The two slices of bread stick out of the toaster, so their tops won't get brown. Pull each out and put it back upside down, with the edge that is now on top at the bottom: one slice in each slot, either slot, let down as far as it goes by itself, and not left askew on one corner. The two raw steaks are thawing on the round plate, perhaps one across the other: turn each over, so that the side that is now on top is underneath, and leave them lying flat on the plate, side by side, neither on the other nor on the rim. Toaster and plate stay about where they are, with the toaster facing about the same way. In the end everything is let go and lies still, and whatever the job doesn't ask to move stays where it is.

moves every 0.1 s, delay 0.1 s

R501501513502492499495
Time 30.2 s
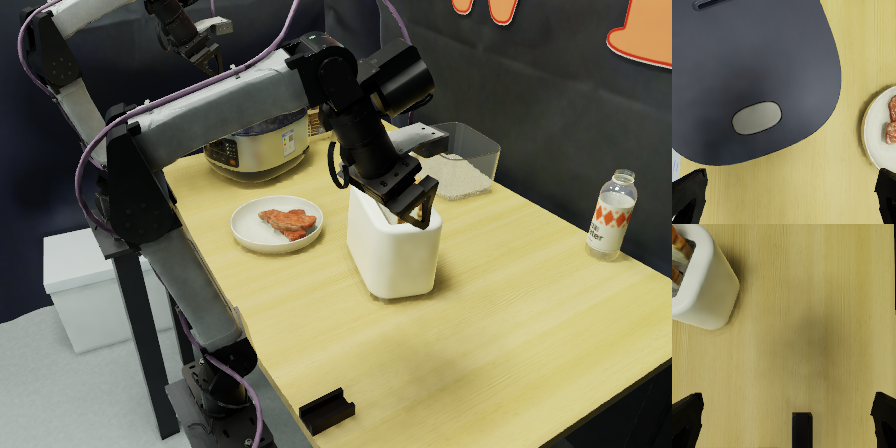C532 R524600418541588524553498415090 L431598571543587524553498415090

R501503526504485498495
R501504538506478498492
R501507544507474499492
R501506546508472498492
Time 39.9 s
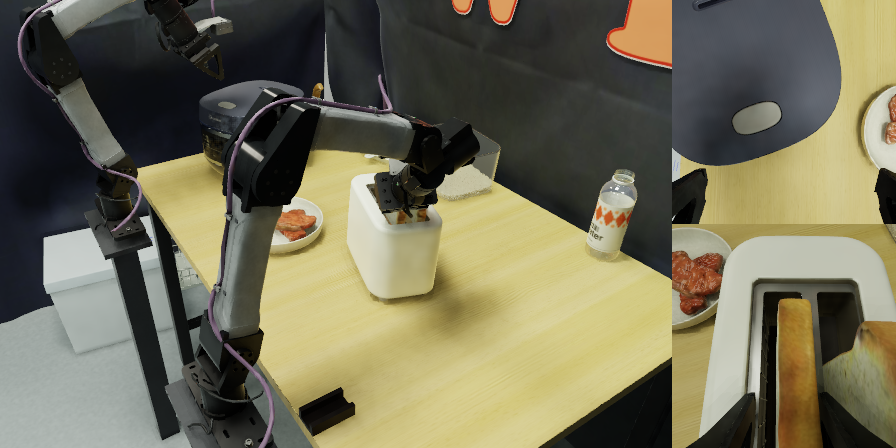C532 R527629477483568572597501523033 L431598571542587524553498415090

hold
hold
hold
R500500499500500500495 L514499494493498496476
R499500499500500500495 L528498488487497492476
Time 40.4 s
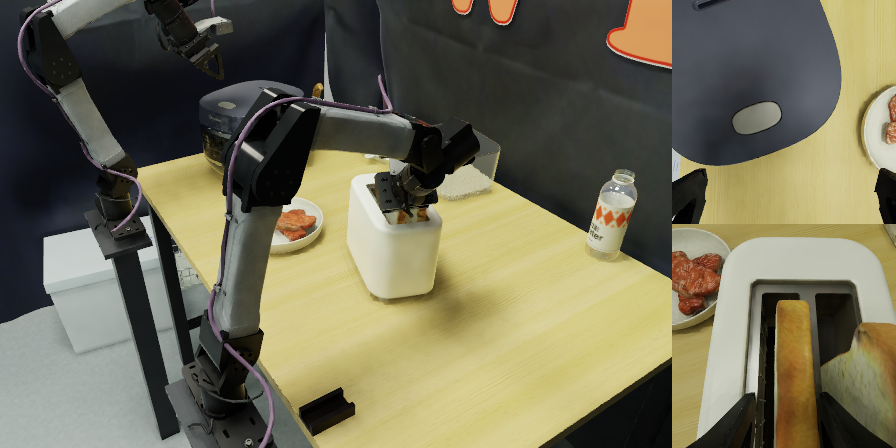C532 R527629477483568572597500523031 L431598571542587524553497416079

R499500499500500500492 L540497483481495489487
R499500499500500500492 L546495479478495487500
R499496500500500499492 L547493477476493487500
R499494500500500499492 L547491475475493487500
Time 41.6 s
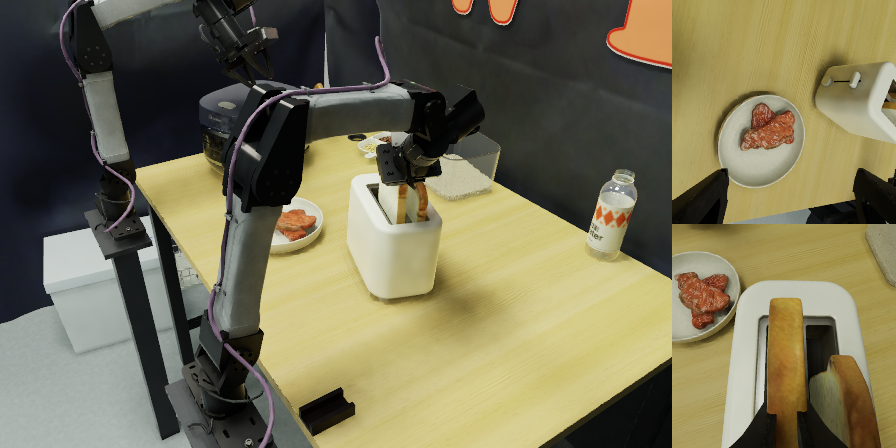C532 R527613477484567572597499523008 L463598551556580478561443445066

R486466497504501497500 L528493474479497498500
R477473497507501497500 L529492470477497499500
R466473496513500493500 L533491465474497500500
R461466499520500487500 L533492462473497501500
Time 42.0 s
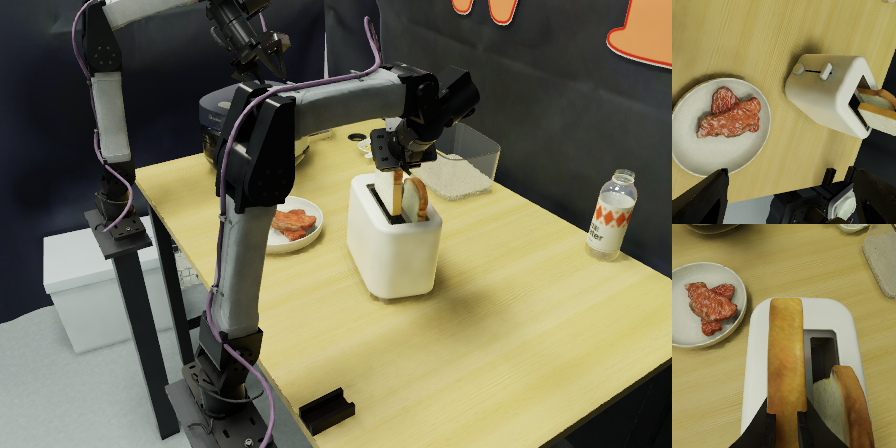C532 R521608476484565574597496524008 L471598543556575465563434459066

R460464501525501484500 L531492461472497503500
R463464505527501482500 L529490461472498504500
R468464507529502482500 L528490461472498505500
R470463508529502482500 L526490460472499507500
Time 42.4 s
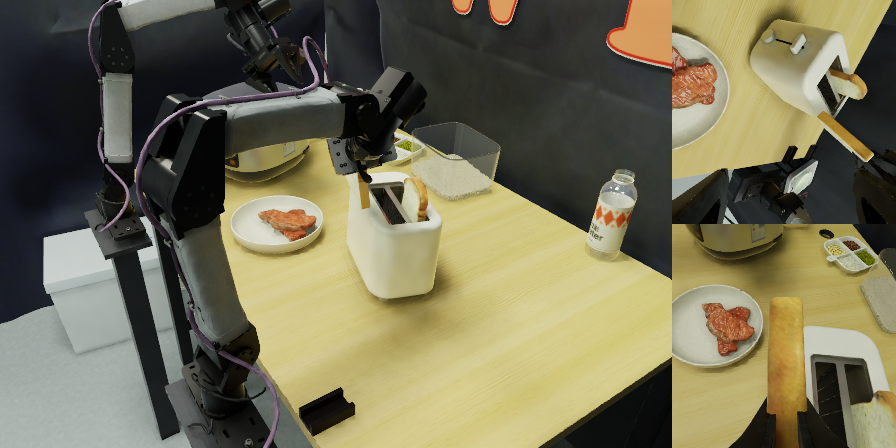C532 R505604474491551586595479523008 L479597532552568449568430477066

R474463507528503483500 L523491459472499509500
R478462507526504484500 L522491458472500510500
R490467507521505487500 L519492458473500511500
R498473506516506490500 L517492459473501512500
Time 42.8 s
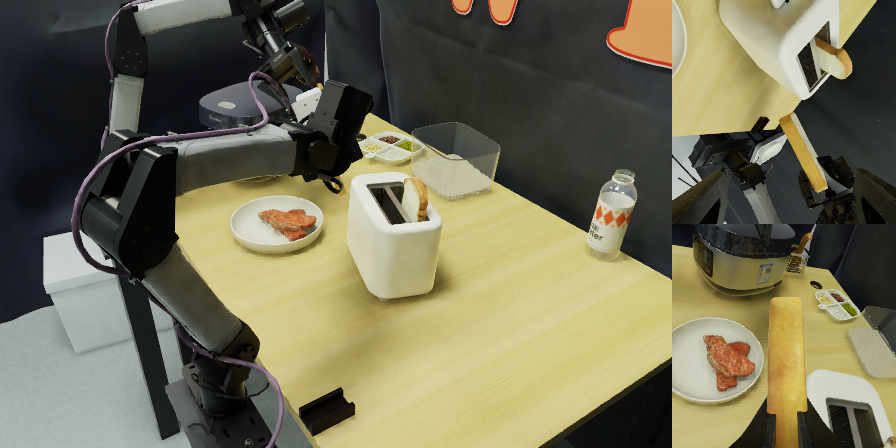C532 R493600475493533594591463520008 L485597520546560434576435494066

R506478505511507493500 L512492471480501509500
R508483503507506495500 L510491473482501509500
R509485502505506497500 L509492475483501509500
R509487502504505497500 L508493474483502509500
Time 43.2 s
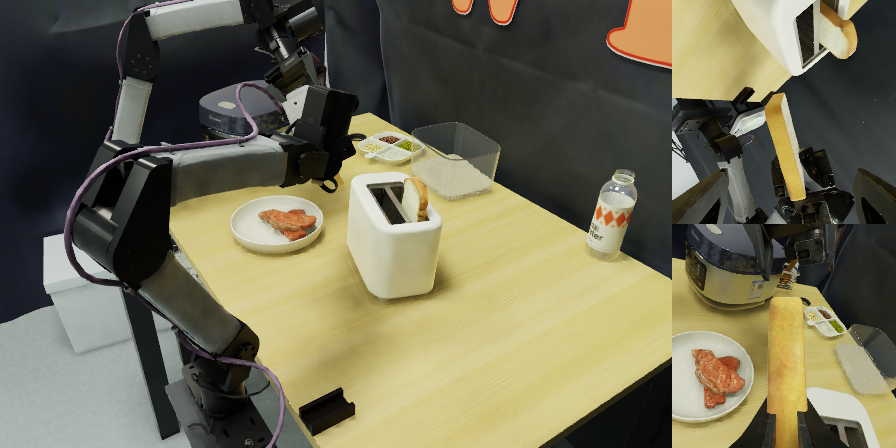C532 R493598476495528596590459516008 L488596512540553425582443504066

R508488501504505498500 L506495479486502507500
R508489501504505498500 L505495482488502506500
R508489501503505498500 L505494485489502505500
R507490501503505498500 L505494484490502505500
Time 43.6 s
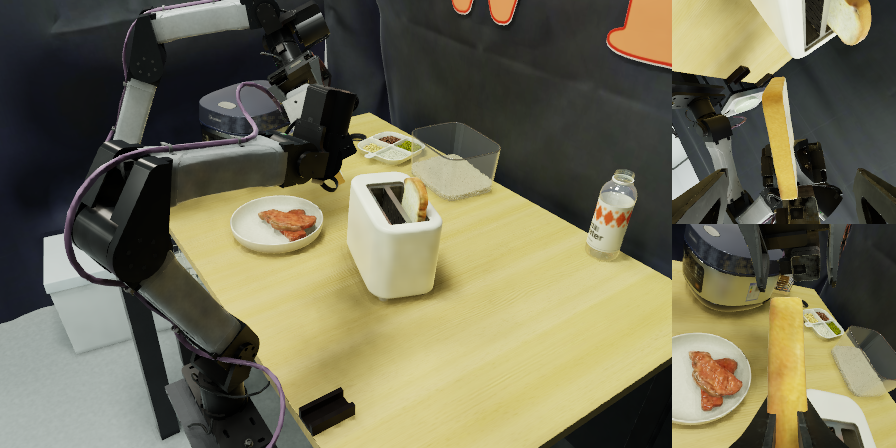C532 R493597477495527596590459516008 L489596506536548420586450509066

R507491501503505498500 L505496485490502505500
R507491501503505498500 L504497485490502505500
R507491501503504498500 L504496486491502504500
R506491500503504498500 L504496486491502504500
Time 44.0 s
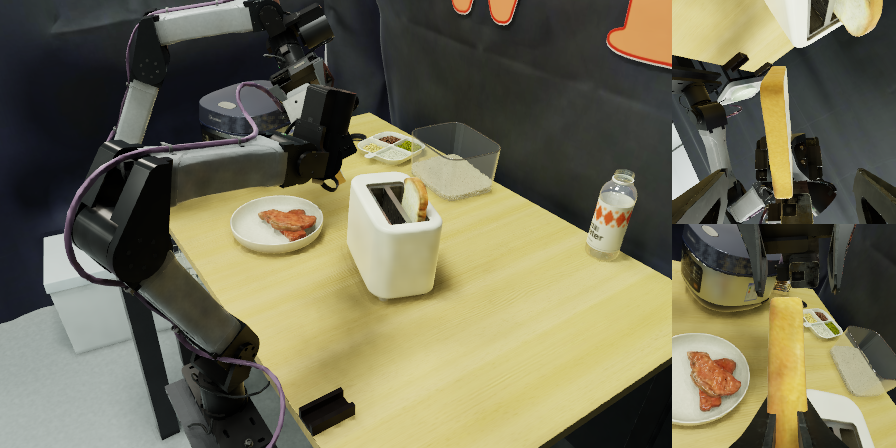C532 R493597477496527596590458515008 L490596503534545418588454511066

R506491500503504498500 L504497489492502504500
R506491500503504498500 L503498492493502502500
R506491500503504498500 L503498494494502501500
R506491500503504498500 L502497495495502501500
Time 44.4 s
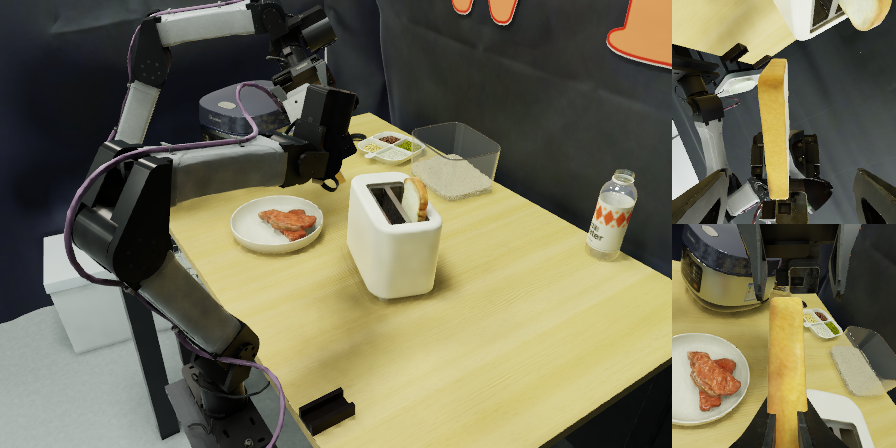C532 R493597477496526596590458515008 L491596501533543416589456512066

R506492500502504499500 L501498495496502501500
R504493500502503499500 L501498495496502501500
R503494500 L501499495496502501500
R502495499 L501498495496502501500
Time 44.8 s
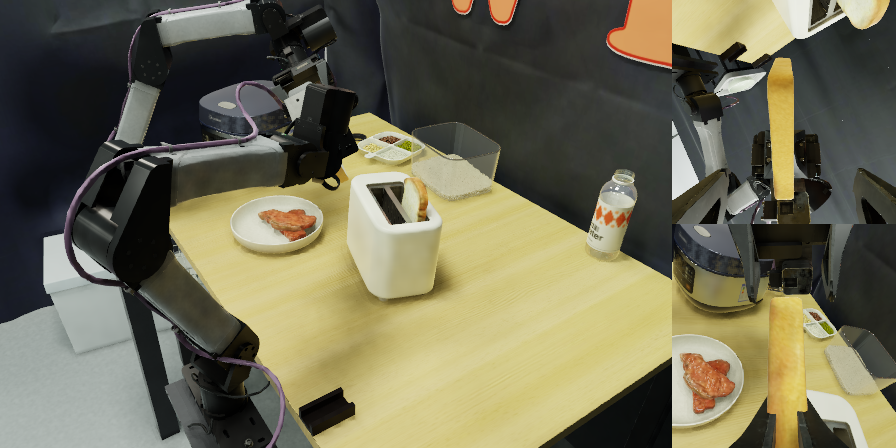C532 R494596477499525597590458512008 L491595501533543416589456512066

R501495499 L501498495496502501500
R501496499 L501499495496502501500
R501496499 L500499495496502501500
R501496499 L500499495496502501500
R501496499 L500499495496502501500
R501496499 L500499495496502501500
R501496499 L500499495496502501500
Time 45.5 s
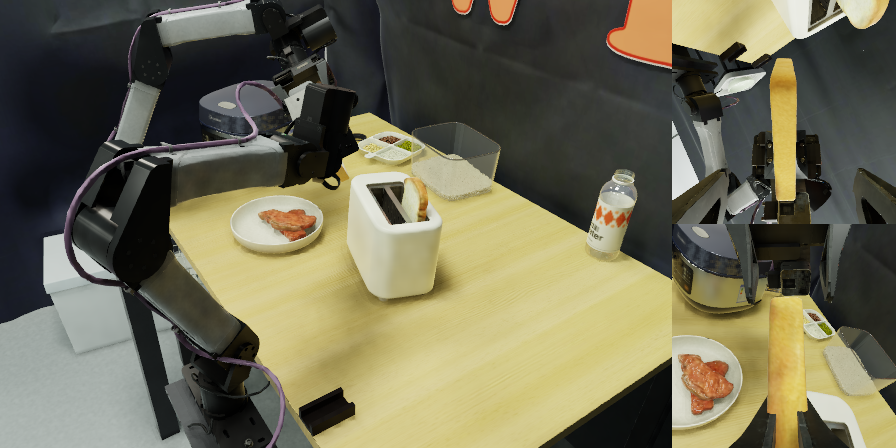C532 R495596477499525597590457512008 L491595501533543416589456512066

R501496499 L501499496496502501500
R500496499 L501500497497501501500
R500497499
R500498500
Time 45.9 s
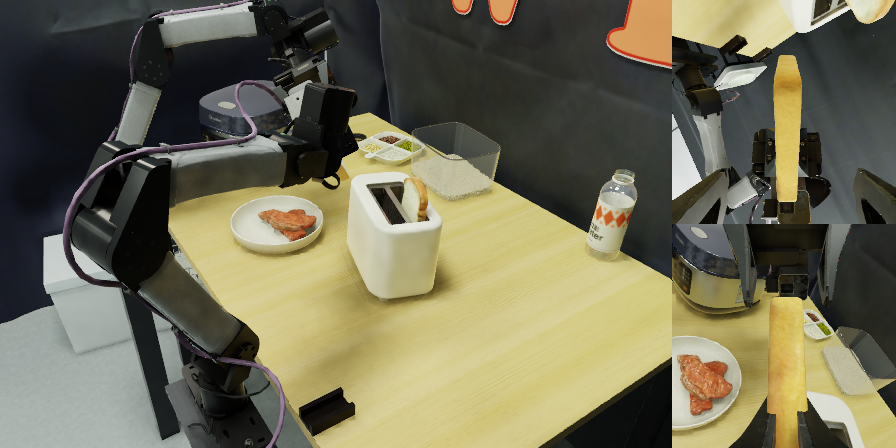C532 R495596477499525597590457511008 L491596500531541414590458512066

hold
hold
hold
L501500490
L502501481
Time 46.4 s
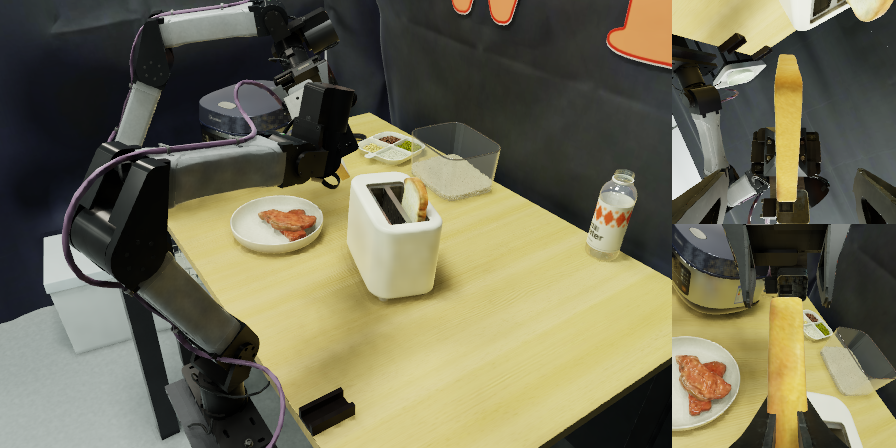C532 R495595477500524597590457511008 L492595500531540414590458513066

L503503475
L503498476
L503491487502498496500
L504490492503497495500
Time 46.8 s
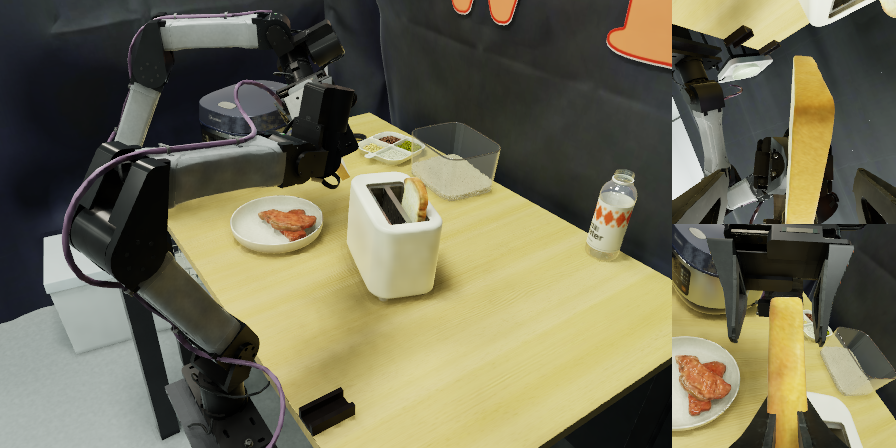C532 R495595477500524597590457511008 L492599490526539412592462510066

L504493495503496496500
L504496494503496496500
L502496496503497497500
L503494497503497496500
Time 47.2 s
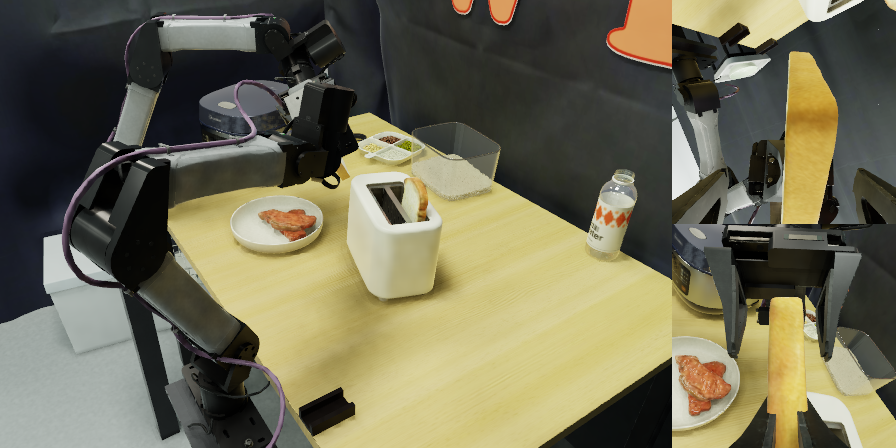C532 R495595477500524597590457511008 L493600487527539412592462511066

L503493498503497496500
L503495497504497496500
L502497495504497497500
L502498496503497497500
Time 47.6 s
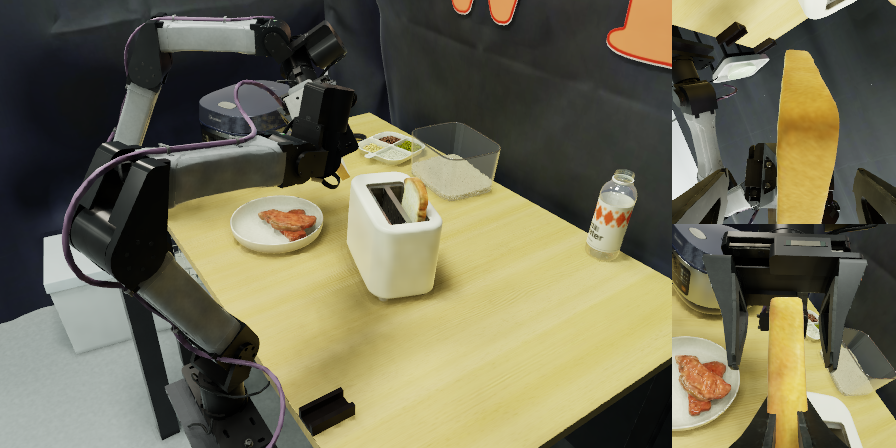C532 R495595477500524597590457511008 L494600485528539412591460511066

L502497499503497497500
L501494503503497497500
L501492504503497496500
L500492504503497496500
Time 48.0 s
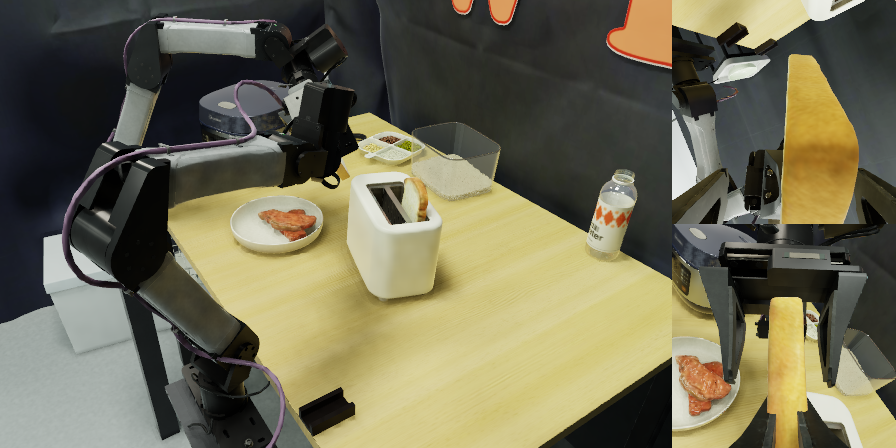C532 R495595477500524597590457511008 L495602484527539412592461511066

L500492504503497496500
L500492504503497496500
L499492504503497497500
L499492504503497497500
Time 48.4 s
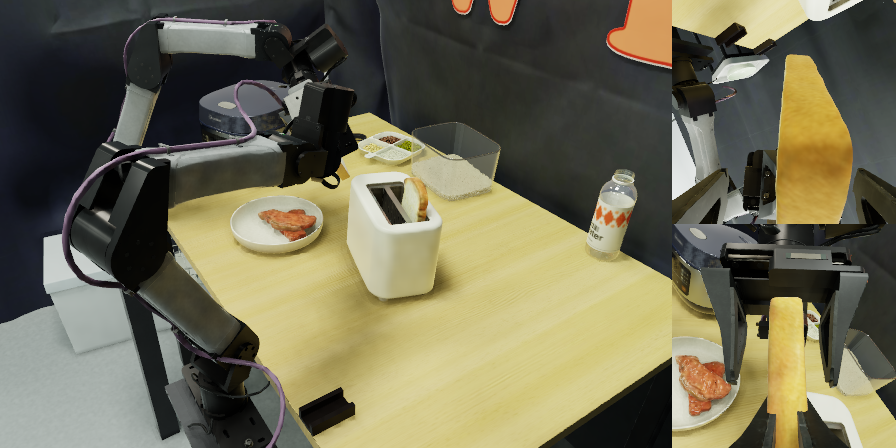C532 R495595477500524597590457511008 L495601484528539412591461512066

L499492504504497497500
L499492504504498497500
L499492504503498496500
L499492504503498496500
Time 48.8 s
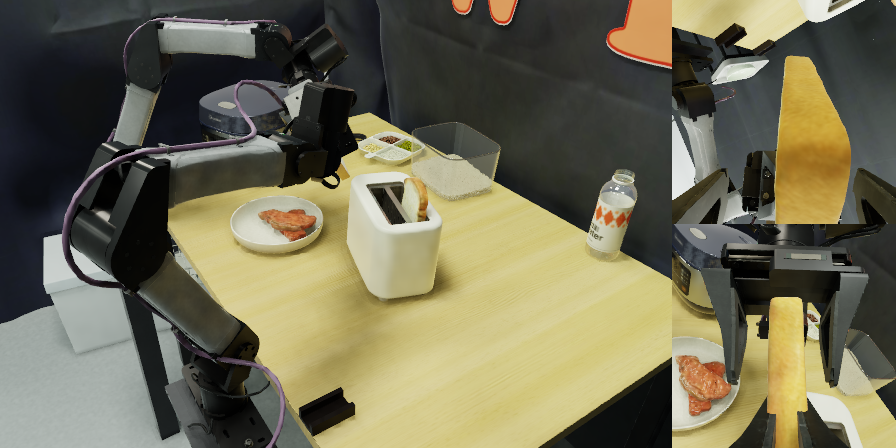C532 R495595477500524597590457511008 L495601484528539412591461512066

L499492504503498497500
L499492504503498497495
L499492504503498497495
L499492504503498496490
L499492504503498497490
L498492503503498497490
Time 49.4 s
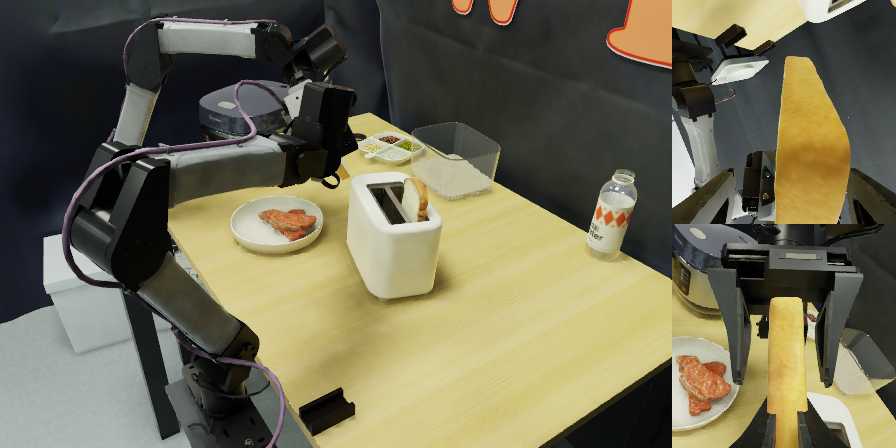C532 R495595477500524597590457511008 L495602484528539412591461512054

L498492503503498497490
L498491503503498497490
L498491503502498497490
L498491503502498497490
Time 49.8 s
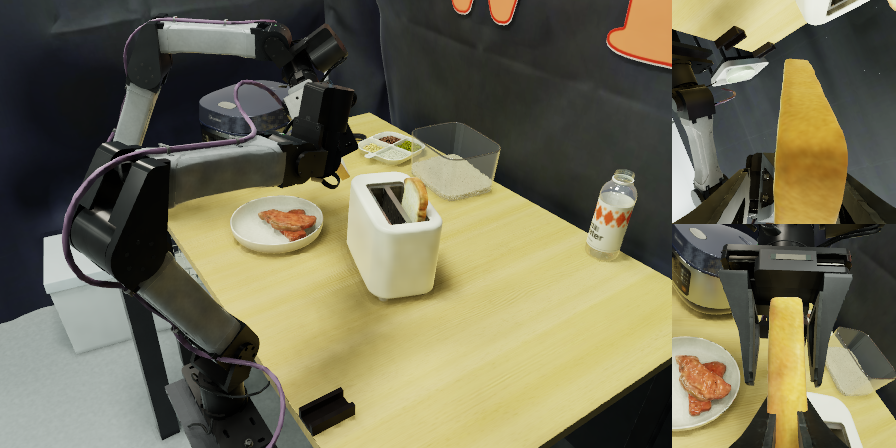C532 R495595477500524597590457511008 L495602484529540413591461512040

L498491503502499497490
L498491503502499497490
L498492503502499497490
L498492503502499497490
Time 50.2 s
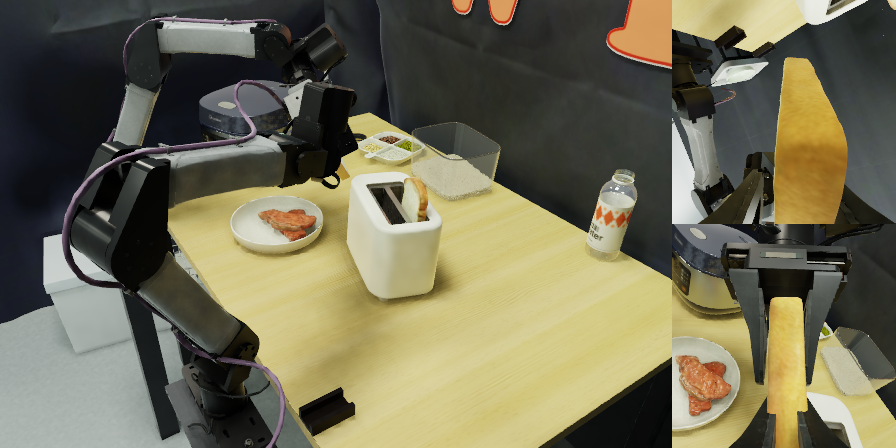C532 R495595477500524597590457511008 L495602484529540413591461512025

L498492503502499497490
L498492503502499497490
L498492503502499497491
L498492503502499497493
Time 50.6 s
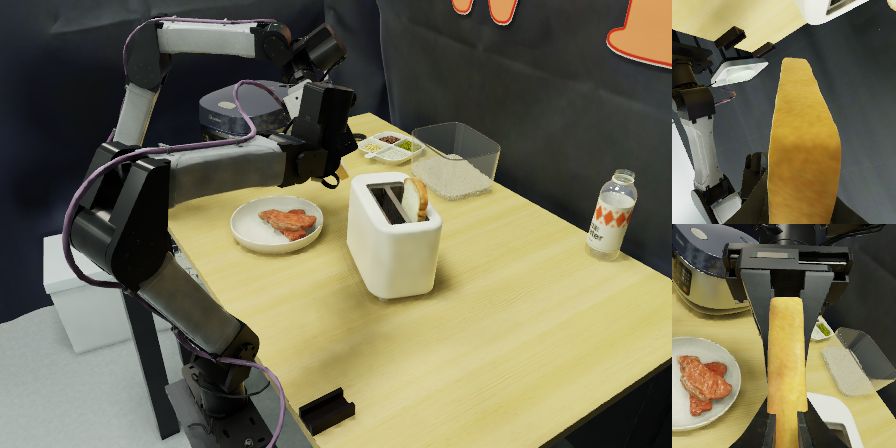C532 R494595477499524597589457511008 L495601484529540413591460512011

L498493502502499497500
R502501499 L498494501
R503503499 L499496501
R502503499 L499497501
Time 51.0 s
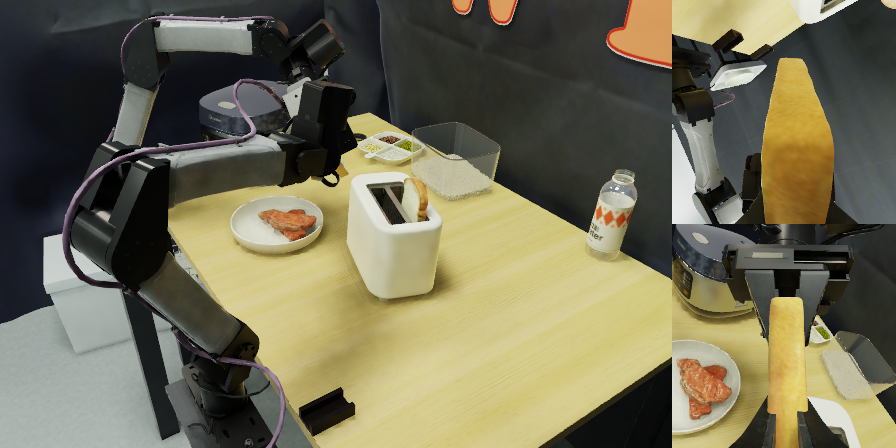C532 R494594477499523597589457512008 L495600485530541414590458512008

R502503499 L499497501
R502504499 L499497500
R502503499 L499497500
R502504499 L499497500
R502504499 L499497501
R502504499 L499497501
R501503499 L499497501
R501504499 L499497500
R501504499 L499497500
R502504499 L499497500
R502503499 L499497501
R501503499 L499497500
R501504500 L499497500
R501504499 L499498500
R502504499 L499498500
R502504499499501500540 L499498500
R501504499498501500540 L499498500
R501504499499501500540 L499498501
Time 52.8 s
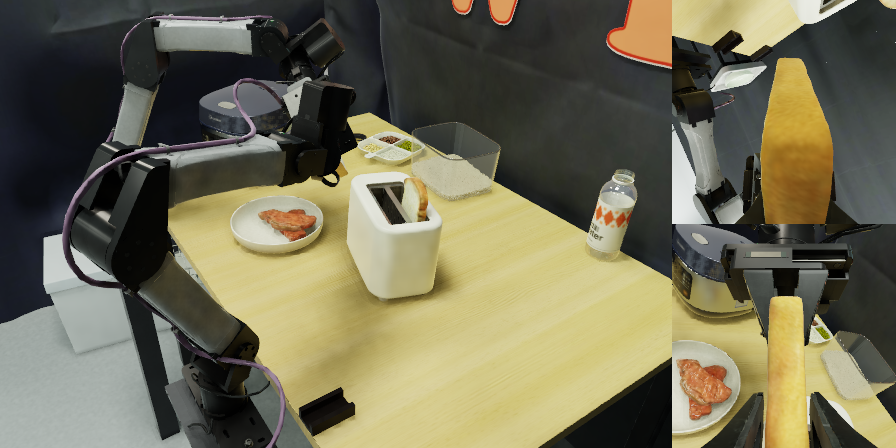C532 R494594477499523597589457511047 L495600485531541414590458512008

R501504499499500500519
R501504499499500500511
R500503499
R499503500
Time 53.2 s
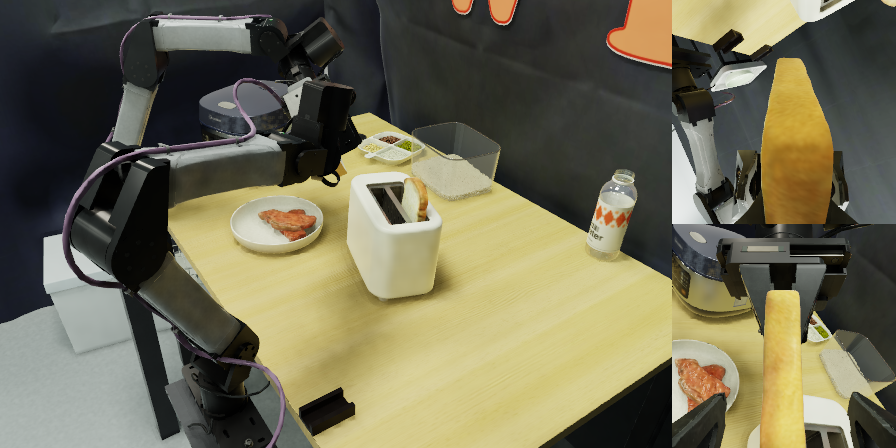C532 R494594477500523597589457511065 L495600485531541414590458512008

R500504500
R500503499
R501503499
R497496494498501500500
R495491490497501500500
R493487487496501500500
R494490488497501499500
R494495489496501500500
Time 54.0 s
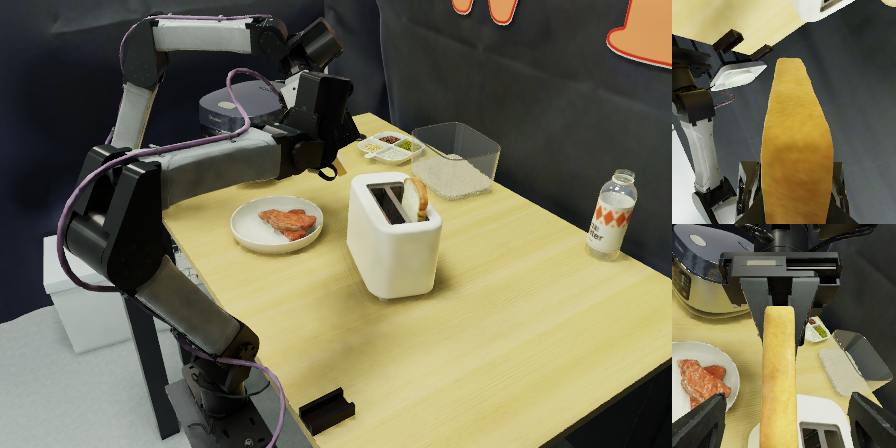C532 R493589475501524597589456510065 L495600485531541414590458512008

R495500491496501501500
R496499491496501501500
R496496491497500500500
R496495491
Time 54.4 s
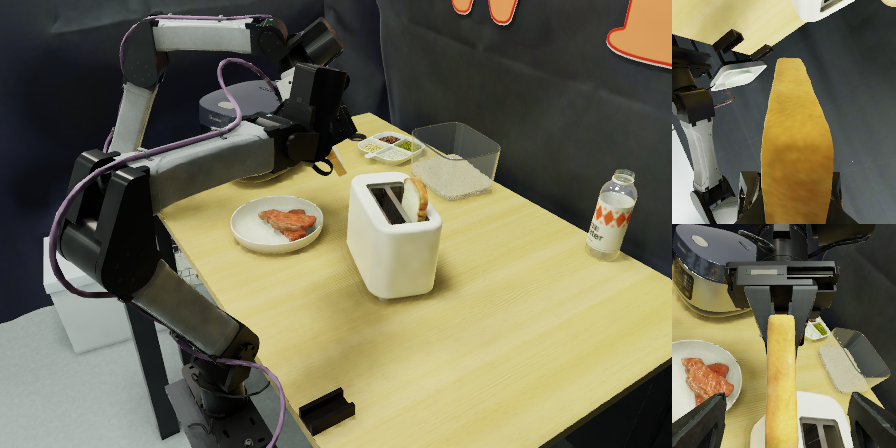C532 R492588473501526596590457511065 L495600485531541414590458512008

R496496491497500500500
R496497491497501500500
R496499492
R497501494
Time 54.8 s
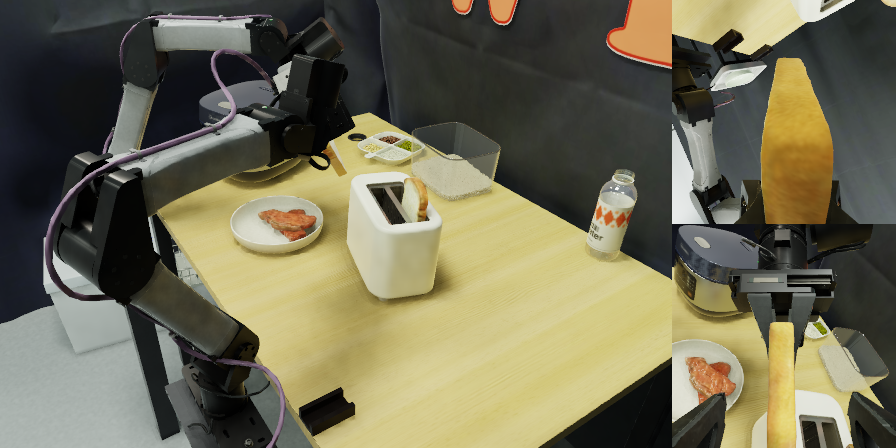C532 R491586472502527596590457511065 L495600485531541414590458512008

R498502495 L500500499504505489500
R499502496 L500500499508511477500
R499502497 L500500500514519460500
R499501497 L500500500519525447500
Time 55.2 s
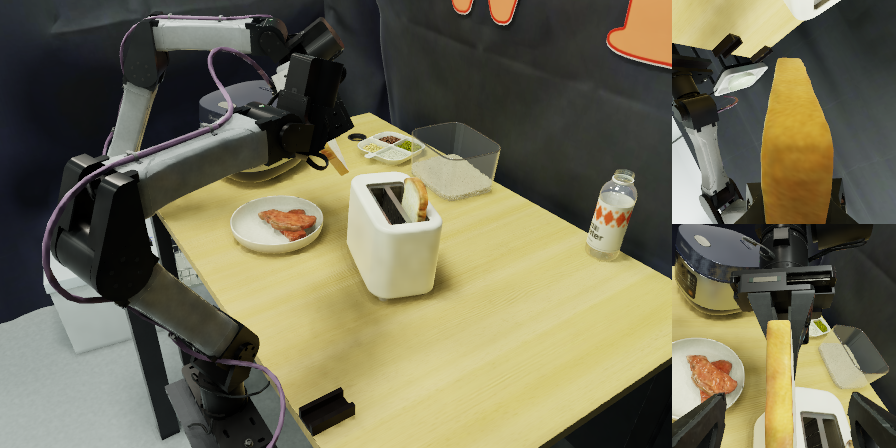C532 R491586471502528596590458511065 L495600485531541414583444503008

R499501497 L500500500523529438500
R499501497 L500500499524531434500
R499501497 L500500500525532432500
R499501497 L500500500526533430500
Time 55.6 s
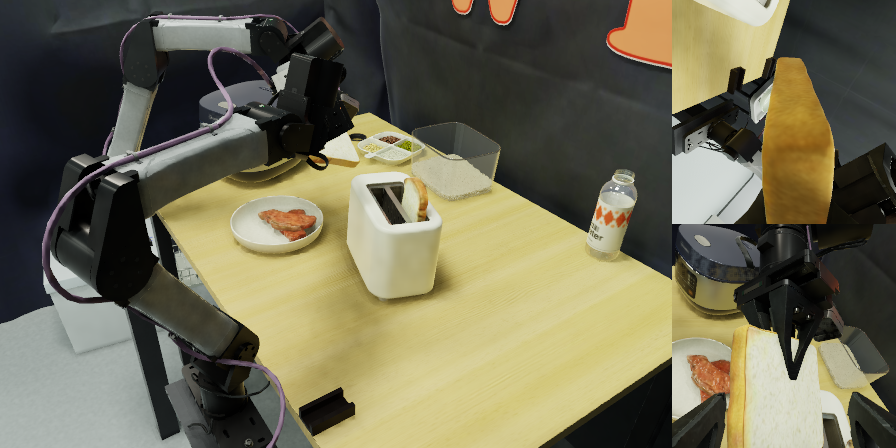C532 R491586471502528596590458511065 L495600485530541414536412471008

R499500497 L500500500526533429500
R499500498 L500500499526534429500
L500500500526534429500
L500500500527534429500
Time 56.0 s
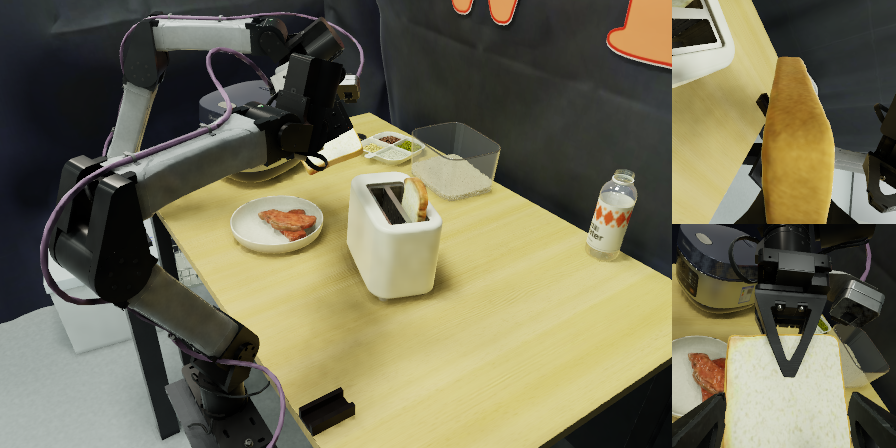C532 R491586471502529596590457511065 L495600485530541414465421450008

L499500500527534429500
L499500499526534429500
L499501500526533429500
L499501500526533429500
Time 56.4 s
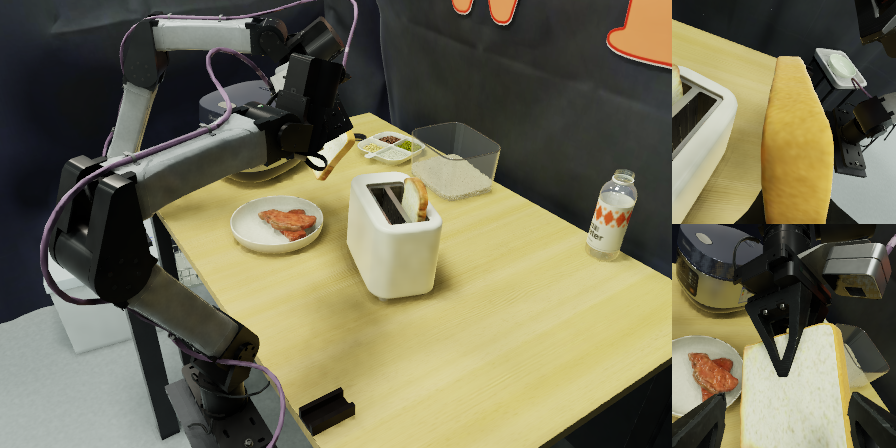C532 R491586471502529596590457511065 L495599485530542414413474458008

L499501500524530437500
L499501499521527444500
L499502499514518462500
L499502500509511477500
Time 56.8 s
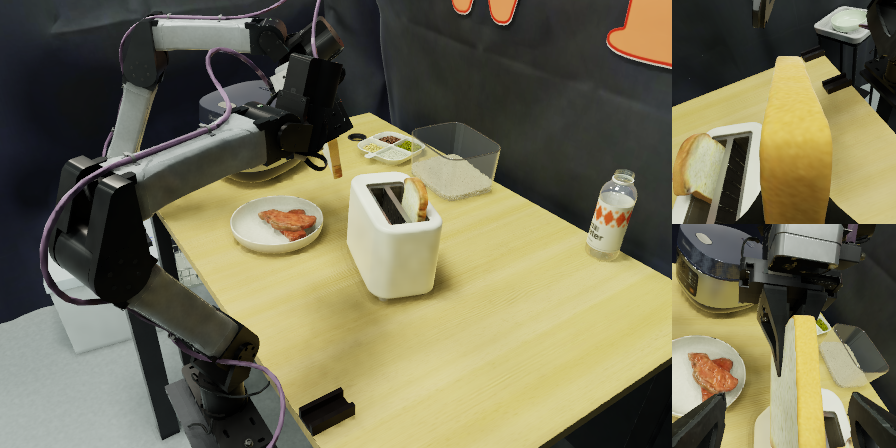C532 R491586471502529596590457511065 L495599485530542414407531482008

L499502500505506488500
L499503500503504494500
L499503500502502497500
L499502500
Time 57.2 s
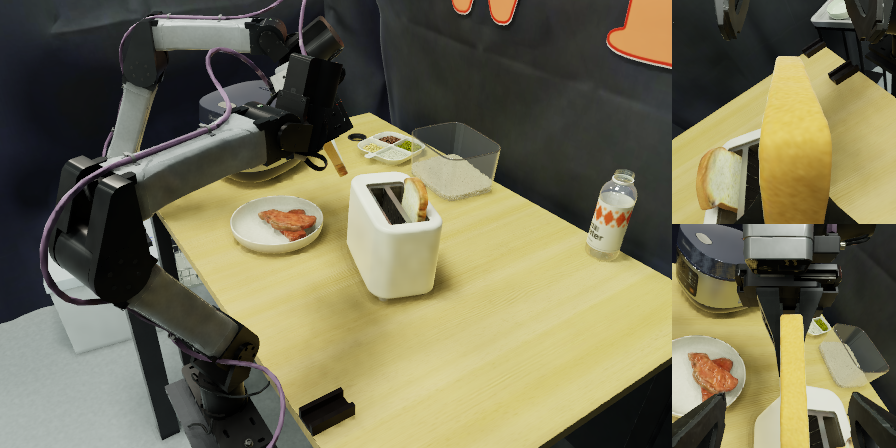C532 R491586471502529596590457511065 L495599485530542414409541488008

L499502500
L499502500
L499502500
L499502501
L499502501
L499502500
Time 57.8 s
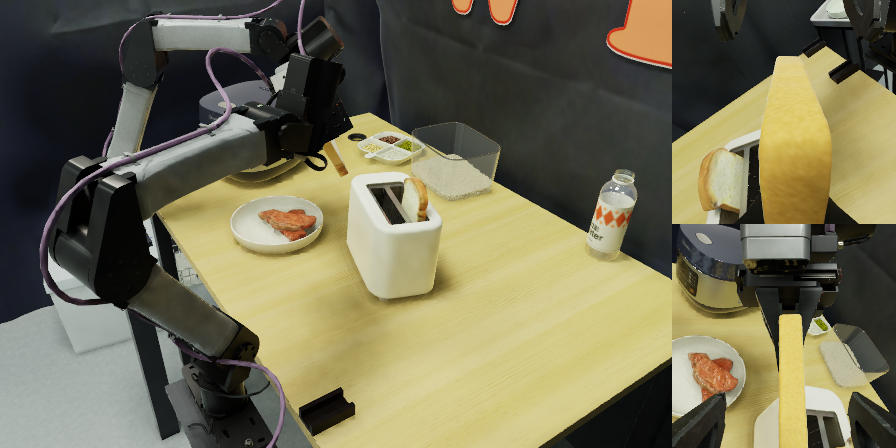C532 R491586471502529596590457511065 L495599485530542414410542488008

L499502500
R501503506498500500500 L499502500
R502505512497501499500 L499502501
R503508516496501500500 L499502501
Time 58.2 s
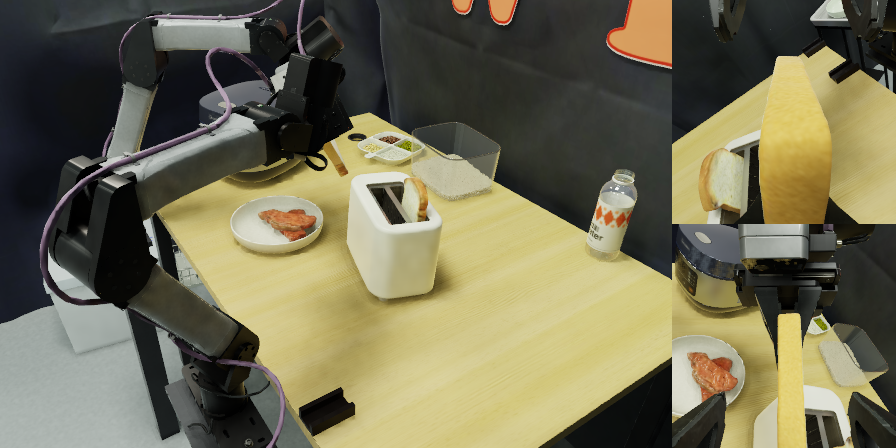C532 R491586471503529595590457510065 L495599485530542414410542488008

R503511518496501500500 L499502500
R503509513 L499502500
R503507512 L499502500
R503504511 L499502501
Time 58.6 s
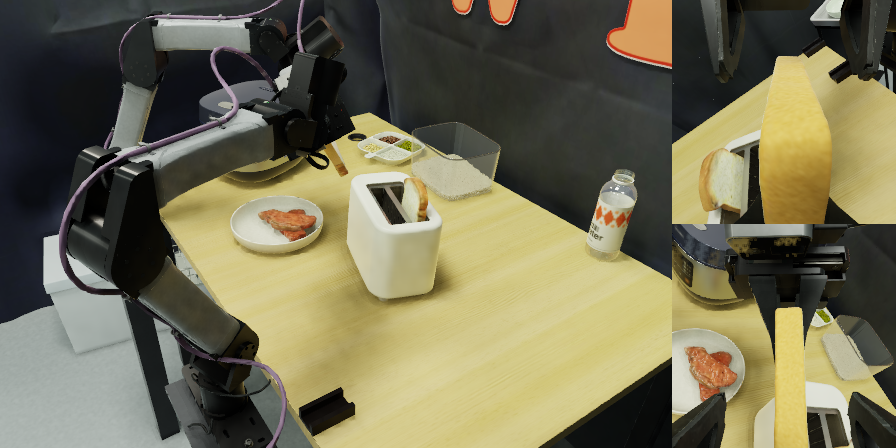C532 R492590475504534594590458511065 L495599485530542414410542488008

R502505513 L499502501
R502507513 L499502500
R501509512 L499502500
R501510511 L499502500
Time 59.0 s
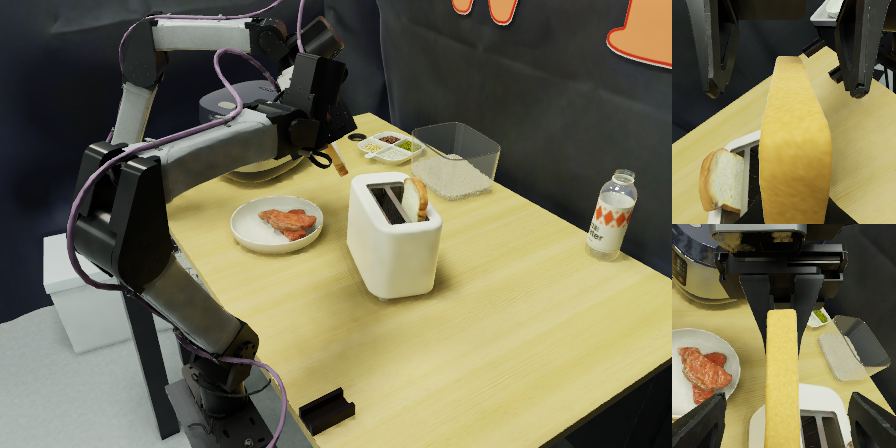C532 R494590477505533594589456511065 L495599485530542414410542489008

R500511510 L499502501
R499512509 L499502500
R499511507 L499502500
R498510506 L499503500
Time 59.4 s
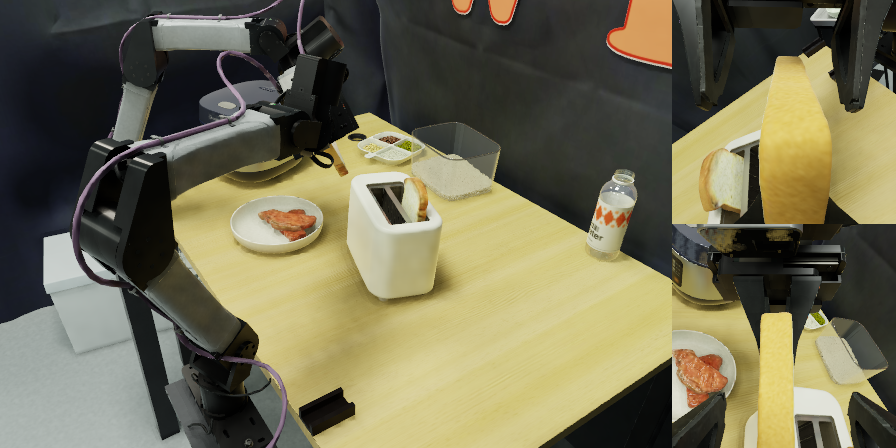C532 R494590478505532595589456510065 L495599485530542414410542489008

R498510505 L499502501
R498510505 L499502501
R498510505 L499502500
R498510505 L499502500
R498510505 L499502500
R498510505 L499502501
R498510505 L499502501
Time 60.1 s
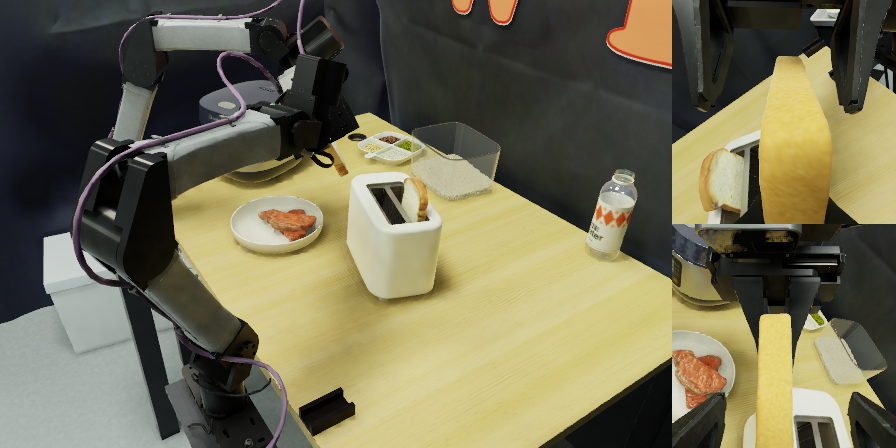C532 R494590479505532595589455510065 L495599485530542414410542489008

R498509504 L499503500
R499506502 L499502500
L499503500
L499502500
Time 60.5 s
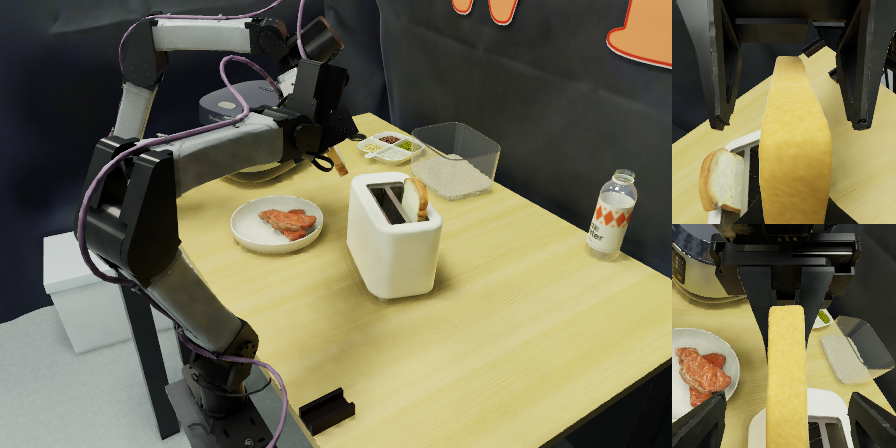C532 R494593479504533594589457511065 L495599485530542414410542489008

L499502500
L499502501
R500500500500500500495 L499503501
R500500500500500500495 L499503500
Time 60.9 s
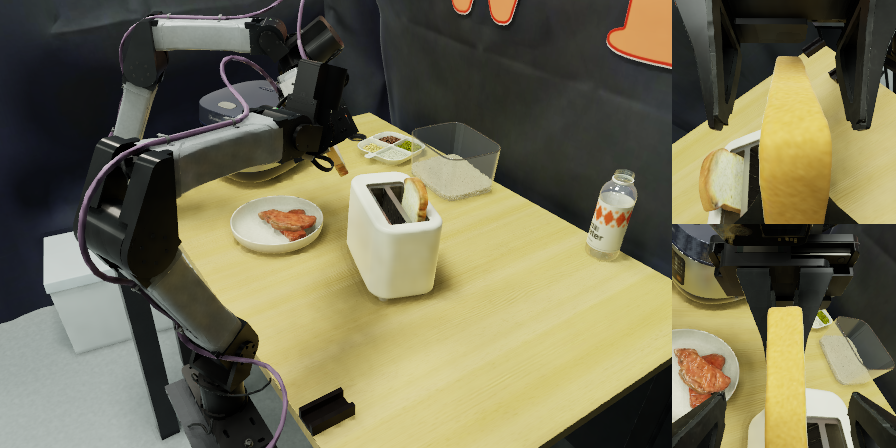C532 R494593480504533594589457511064 L495599485530542414410542489008

R500500500500500500490 L499502500
R500500500500500500490 L499502500
R500500500500500500490 L499502501
R500500500500500500490 L499502501
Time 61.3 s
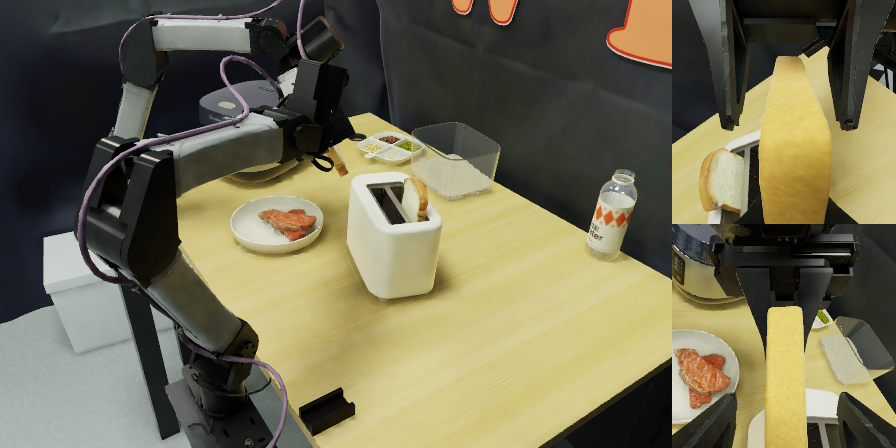C532 R494593480504533594589457511050 L495599485530542414410542489008

R500500500500500500490 L499502501
R500500500500500500490 L499502500
R500500500500500500490 L499502500
R500500500500500500490 L499502500
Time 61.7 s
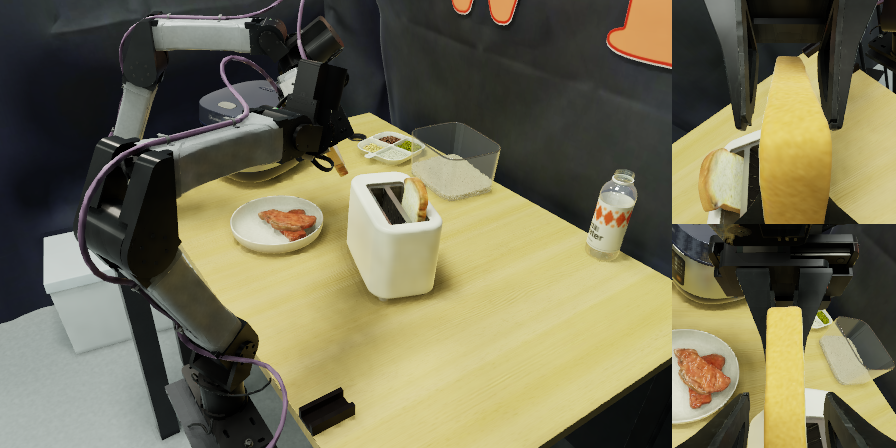C532 R494593480504533594589457511035 L495599485530542414410542489008

R500500500500500500490 L500502500
R500500500500500500490 L500502500
R500500500500500500490 L500502500
R500500500500500500490 L500502501
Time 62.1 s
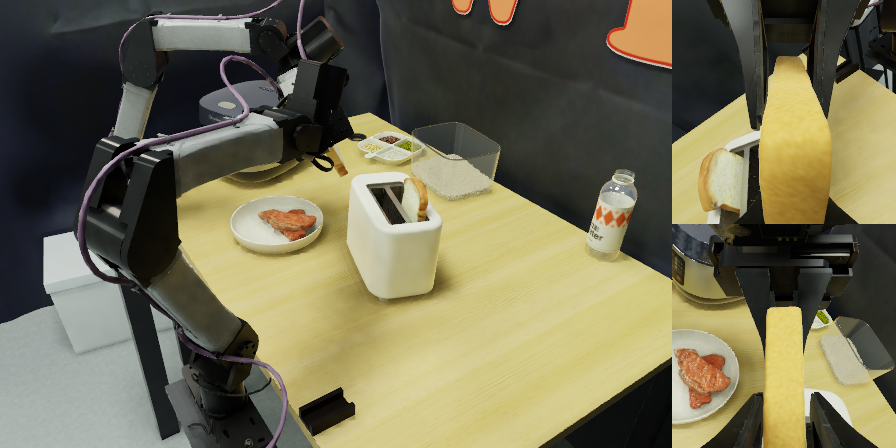C532 R494593480504533594589457511021 L495599485530542414410542489008

R499500500500500500490 L500502501
R500500500500500500491 L500502500
R500500500500501500493 L499502500
L499502500
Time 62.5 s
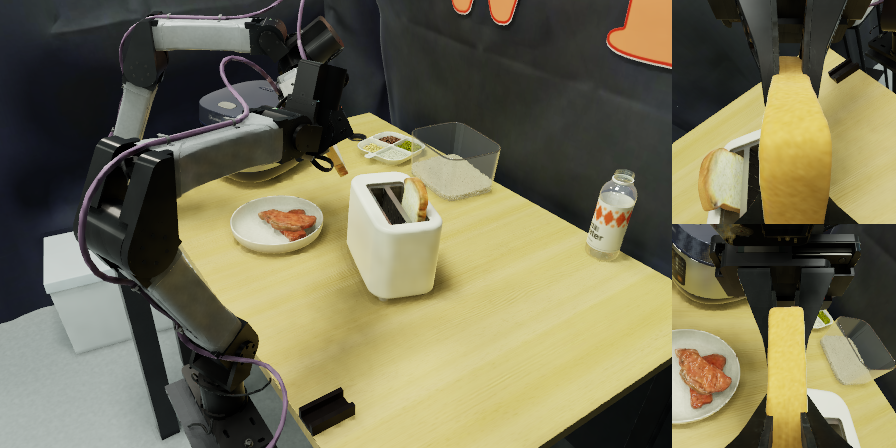C532 R494593480504533594590457511008 L495599485530542414410542489008

L500502500
hold
hold
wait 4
L500501500500500500540
